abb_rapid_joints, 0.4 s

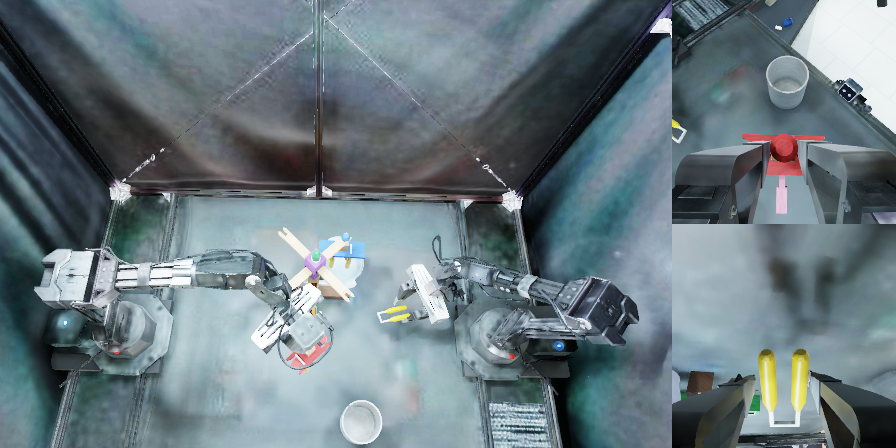R joints -41 -19 62 48 43 87, 58 -224 72, -26 51 -82, -94 -33 9, 35. L joints 2 3 -7 -27 69 49, -70 9 293, -42 -42 -81, -72 70 1, 19. Camera -253 -18 1228, 43 -3 -90, 1 -100 3
T_ROB_R: MoveAbsJ [-41.0,-19.3,62.4,48.3,42.8,86.9], vmax, fine, tool0;
T_ROB_R: g_MoveTo 35.0;
T_ROB_L: MoveAbsJ [2.2,2.8,-7.2,-26.7,69.4,48.9], vmax, fine, tool0;
T_ROB_L: g_MoveTo 19.1;

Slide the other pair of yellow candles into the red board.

T_ROB_R: MoveAbsJ [-44.3,-11.0,60.6,73.2,53.1,61.0], vmax, fine, tool0;
T_ROB_R: g_MoveTo 0.0;
T_ROB_L: g_MoveTo 0.0;
